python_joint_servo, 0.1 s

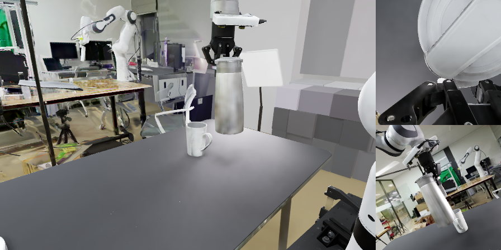R joints -9 6 -9 -107 3 112 6, 554 -177 333, -1 2 -100, 44 90 1, 26. Camera -27 411 420, 75 -58 -32, -61 -79 0
arm.servo_j([-0.164, 0.097, -0.163, -1.872, 0.051, 1.952, 0.099])
arm.gripper.move(0.026)

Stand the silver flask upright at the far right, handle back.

arm.servo_j([-0.186, 0.085, -0.196, -1.860, 0.050, 1.912, 0.275])
arm.gripper.move(0.000)
